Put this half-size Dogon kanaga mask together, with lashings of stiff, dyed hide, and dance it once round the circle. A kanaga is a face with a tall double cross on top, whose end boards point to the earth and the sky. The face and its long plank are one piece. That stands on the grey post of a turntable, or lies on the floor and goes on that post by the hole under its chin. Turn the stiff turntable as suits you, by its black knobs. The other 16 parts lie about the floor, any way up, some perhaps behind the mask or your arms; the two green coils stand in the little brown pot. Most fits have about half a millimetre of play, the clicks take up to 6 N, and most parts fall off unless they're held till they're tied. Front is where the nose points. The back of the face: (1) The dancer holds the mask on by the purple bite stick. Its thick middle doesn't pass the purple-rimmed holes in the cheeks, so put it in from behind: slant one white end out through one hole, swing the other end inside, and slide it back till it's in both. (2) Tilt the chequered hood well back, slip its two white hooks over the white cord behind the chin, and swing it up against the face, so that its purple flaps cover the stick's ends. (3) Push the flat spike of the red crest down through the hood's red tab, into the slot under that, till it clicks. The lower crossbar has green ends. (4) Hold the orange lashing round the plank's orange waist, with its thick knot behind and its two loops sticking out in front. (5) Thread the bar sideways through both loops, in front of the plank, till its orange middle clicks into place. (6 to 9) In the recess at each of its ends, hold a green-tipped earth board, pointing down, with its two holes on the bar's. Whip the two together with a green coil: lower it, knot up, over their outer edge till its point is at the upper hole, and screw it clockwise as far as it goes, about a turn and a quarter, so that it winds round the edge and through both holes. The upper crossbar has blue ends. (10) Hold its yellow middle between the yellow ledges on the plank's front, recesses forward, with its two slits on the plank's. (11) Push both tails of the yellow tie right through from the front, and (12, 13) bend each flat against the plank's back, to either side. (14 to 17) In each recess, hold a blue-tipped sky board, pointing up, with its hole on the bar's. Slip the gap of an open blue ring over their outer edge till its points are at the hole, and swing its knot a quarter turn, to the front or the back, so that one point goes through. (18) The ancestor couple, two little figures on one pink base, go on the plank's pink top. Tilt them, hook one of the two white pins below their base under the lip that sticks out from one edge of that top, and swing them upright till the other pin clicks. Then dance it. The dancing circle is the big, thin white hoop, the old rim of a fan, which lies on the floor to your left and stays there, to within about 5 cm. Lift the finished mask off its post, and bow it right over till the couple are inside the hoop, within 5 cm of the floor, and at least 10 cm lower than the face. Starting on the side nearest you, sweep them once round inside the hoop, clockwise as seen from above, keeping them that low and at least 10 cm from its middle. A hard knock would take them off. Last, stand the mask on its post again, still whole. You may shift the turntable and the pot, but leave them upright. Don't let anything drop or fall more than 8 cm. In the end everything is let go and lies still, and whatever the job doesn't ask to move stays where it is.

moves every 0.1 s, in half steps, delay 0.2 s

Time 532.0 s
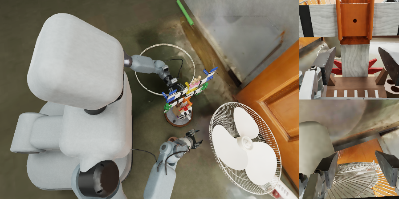C568 R577753298568562539470476592057e495693185 L556754354551493414414501449062e446708399

L474488510
L480490506
L482492504
L484492506
